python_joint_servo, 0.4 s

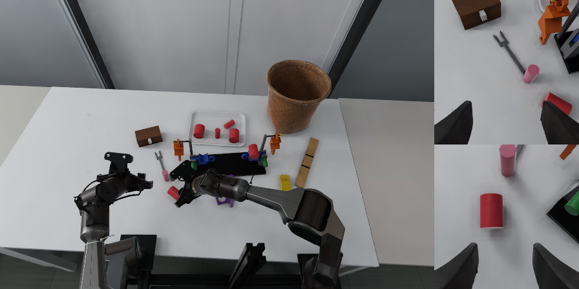R joints 69 109 -81 -9 36 19, 223 133 111, 29 39 -87, 79 -61 -1, 50. L joints 17 44 -33 -23 47 30, 220 301 193, 66 -6 -75, -9 -100 1, 61. Camera -141 24 937, 56 2 -83, 6 -100 2
right.servo_j([1.204, 1.906, -1.407, -0.162, 0.637, 0.326])
right.gripper.move(0.050)
left.servo_j([0.296, 0.760, -0.574, -0.409, 0.823, 0.519])
left.gripper.move(0.061)

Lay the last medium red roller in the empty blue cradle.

right.servo_j([1.239, 2.004, -1.427, -0.217, 0.554, 0.390])
right.gripper.move(0.051)
left.servo_j([0.309, 0.745, -0.568, -0.414, 0.827, 0.528])
left.gripper.move(0.062)
